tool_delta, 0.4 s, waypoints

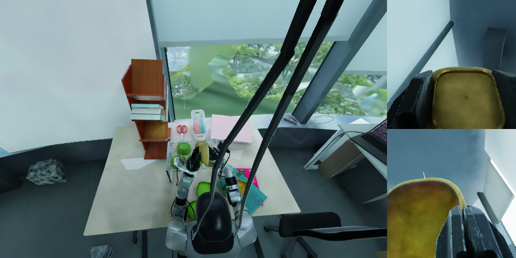R 47 628 456, -53 -85 3, -40 29 87, 3. L 13 605 415, 35 -84 41, 10 -41 -91, 48. Camera 1021, -1 74 67, 100 1 0

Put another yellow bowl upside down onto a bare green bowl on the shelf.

R501501499499500500527 L502501500500500500456
